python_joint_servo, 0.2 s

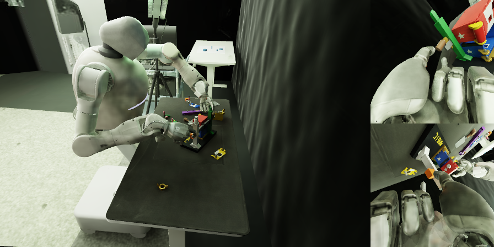R joints -2 -22 81 121 -133 19 -29, 418 -138 135, 36 52 -77, -84 55 -2, 35, tips -54 -73 197, -51 -116 196, -28 -80 96, -7 -84 89, 10 -90 78. L joints 94 -30 -49 55 59 25 -23, 553 134 130, 16 -99 5, 0 -5 -100, 32, tips -44 74 195, -43 113 195, -25 77 97, -6 79 93, 13 85 83. Camera 473 -1095 816, -6 84 -53, 100 7 0
right.servo_j([-0.037, -0.388, 1.408, 2.109, -2.316, 0.334, -0.498])
right.gripper.move(0.035)
right.move_thumb(-0.054, -0.073, 0.197)
right.move_index(-0.051, -0.116, 0.196)
right.move_middle(-0.028, -0.080, 0.096)
right.move_ring(-0.007, -0.084, 0.089)
right.move_little(0.010, -0.090, 0.078)
left.servo_j([1.640, -0.516, -0.855, 0.954, 1.026, 0.440, -0.409])
left.gripper.move(0.032)
left.move_thumb(-0.044, 0.074, 0.195)
left.move_index(-0.043, 0.113, 0.195)
left.move_middle(-0.025, 0.077, 0.097)
left.move_ring(-0.006, 0.079, 0.093)
left.move_little(0.013, 0.085, 0.083)

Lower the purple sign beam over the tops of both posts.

right.gripper.move(0.037)
left.servo_j([1.641, -0.514, -0.858, 0.954, 1.029, 0.440, -0.409])
left.gripper.move(0.035)
left.move_index(-0.042, 0.112, 0.194)
